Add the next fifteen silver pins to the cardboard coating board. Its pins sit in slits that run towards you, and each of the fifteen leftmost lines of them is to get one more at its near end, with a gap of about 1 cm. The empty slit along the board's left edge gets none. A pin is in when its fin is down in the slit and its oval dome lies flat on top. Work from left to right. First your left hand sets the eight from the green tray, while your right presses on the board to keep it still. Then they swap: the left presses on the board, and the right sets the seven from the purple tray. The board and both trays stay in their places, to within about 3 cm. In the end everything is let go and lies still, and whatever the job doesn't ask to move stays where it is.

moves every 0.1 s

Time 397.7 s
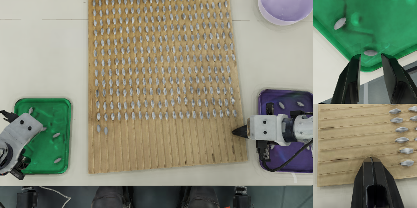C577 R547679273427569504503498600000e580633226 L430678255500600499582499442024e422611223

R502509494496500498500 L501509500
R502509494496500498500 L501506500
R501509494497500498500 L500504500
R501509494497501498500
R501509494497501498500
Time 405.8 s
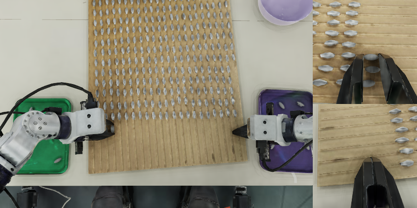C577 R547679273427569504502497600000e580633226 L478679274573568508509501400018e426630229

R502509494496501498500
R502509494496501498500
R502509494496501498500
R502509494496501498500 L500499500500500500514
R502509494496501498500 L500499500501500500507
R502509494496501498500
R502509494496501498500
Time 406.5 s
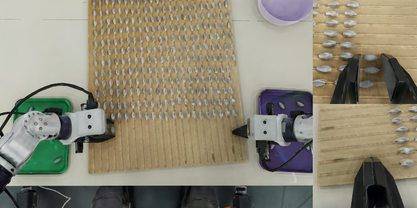C577 R547679273427569504502497600000e580633226 L479679273573568507509501400025e426630229

R502509494496501498500
R502509494496501498500
R502509494496501498500
R502509494496501498500 L500495501
R502509494496501498500 L500490501
R502509494496501498500 L497488499500506505500
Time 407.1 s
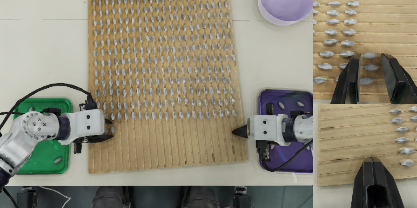C577 R547679273427569504502497600000e580633226 L478678273572569507508502400025e425628229

R502509494496501498500 L496486498499512509500
R502509494496501498500 L491490494500517513500
R502509494496501498500 L486496490499518516500
R502509494496501498500 L483498488500518516500
R502509494496501498500 L482497489501517515500
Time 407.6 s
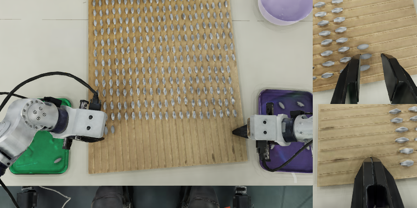C577 R547679273427569504502497600000e580633226 L473674271558581492484502401025e425623233

R502509494496501498500 L480498488503517515500
R502509494496501498500 L481498488504518515500
R502509494496501498500 L480498487505519515500
R502509494496501498500 L480498488505519514500
R502509494496501498500 L479499488506518514500
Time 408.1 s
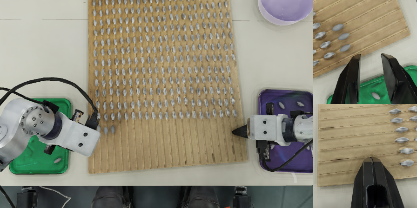C577 R547679273427569504502497600000e580633226 L464673265536592485459501409025e424618231

R502509494496501498500 L480500488506518513500
R502509494496501498500 L480500488507518513500
R502509494496501498500 L480501488507519513500
R502509494496501498500 L480502488508519513500
R502509494496501498500 L481503488509519512500
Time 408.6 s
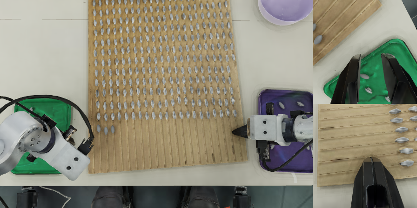C577 R547679273427569504502497600000e580633226 L455673260514598489437500423025e423613227

R502509494496501498500 L483503490510518511500
R502509494496501498500 L487503492509516510500
R502509494496501498500 L491503494507512507500
R502509494496501498500 L493504495506511506500
R502509494496501498500 L493505496506511506500
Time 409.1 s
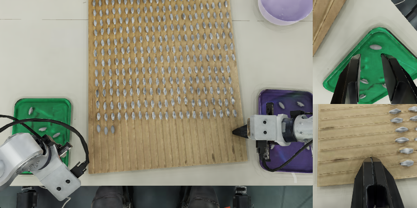C577 R547679273427569504502497600000e580633226 L450674257501600500422501437025e422608222

R502509494496501498500 L493505496507511506500
R502509494496501498500 L495504497505508504500
R502509494496501498500 L497506498502504502500
R502509494496501498500 L499508499
R502509494496501498500 L499508499
